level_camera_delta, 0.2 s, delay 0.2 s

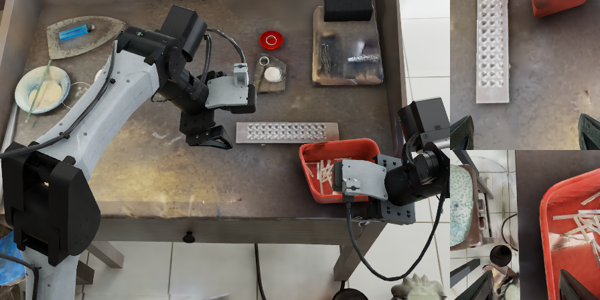R 159 780 281, -48 87 8, 6 -6 100, 48. L -62 739 419, 49 87 -4, -5 -2 -100, 77. Camera 859, -8 89 44, 100 9 0

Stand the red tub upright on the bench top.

R514456512511499501500 L500500500500500500501
